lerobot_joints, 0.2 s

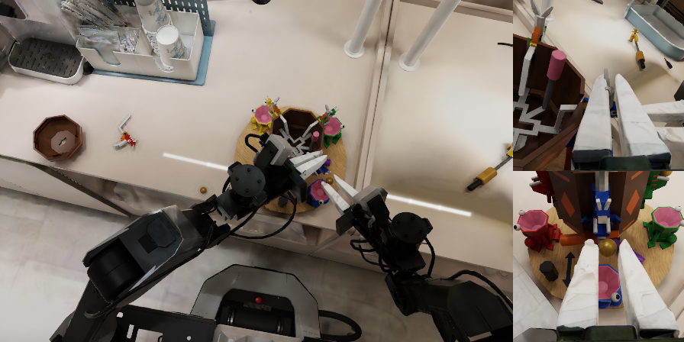R joints 24 115 -29 -69 18 -9, 388 -93 152, 67 67 -32, 70 -71 -1, 15. L joints -40 126 -61 -59 -8 -21, 420 -53 201, 65 -74 -17, -65 -65 38, 9. Camera 164 24 935, 27 5 -96, 17 -99 0
{"right_j1.pos": 24.2, "right_j2.pos": 115.0, "right_j3.pos": -28.7, "right_j4.pos": -69.0, "right_j5.pos": 18.4, "right_j6.pos": -9.2, "right_grip.pos": 15, "left_j1.pos": -39.9, "left_j2.pos": 126.4, "left_j3.pos": -61.2, "left_j4.pos": -59.1, "left_j5.pos": -8.4, "left_j6.pos": -20.7, "left_grip.pos": 9}

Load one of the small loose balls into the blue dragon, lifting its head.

{"right_j1.pos": 25.6, "right_j2.pos": 115.8, "right_j3.pos": -31.3, "right_j4.pos": -67.4, "right_j5.pos": 17.2, "right_j6.pos": -8.9, "right_grip.pos": 0, "left_j1.pos": -39.9, "left_j2.pos": 126.4, "left_j3.pos": -61.2, "left_j4.pos": -59.1, "left_j5.pos": -8.4, "left_j6.pos": -20.7, "left_grip.pos": 0}
